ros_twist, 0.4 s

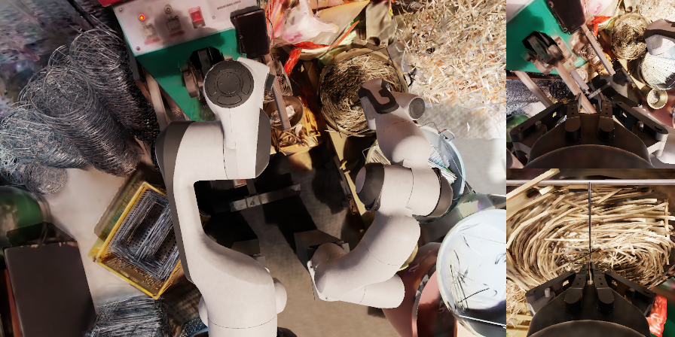R 636 -445 497, 41 8 -91, -17 99 1, 5. L 488 84 1023, 12 -7 -99, -47 -88 0, 36. Camera 285 96 1752, 10 -1 -99, -15 -99 0

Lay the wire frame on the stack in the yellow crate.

right_twist: {linear: {x: -0.001, y: 0.001, z: 0.097}, angular: {x: -0.01, y: 0.00, z: 0.00}}
right_gripper: {position: 0.000}
left_twist: {linear: {x: -0.013, y: -0.010, z: -0.005}, angular: {x: -0.02, y: 0.04, z: 0.30}}
left_gripper: {position: 0.036}
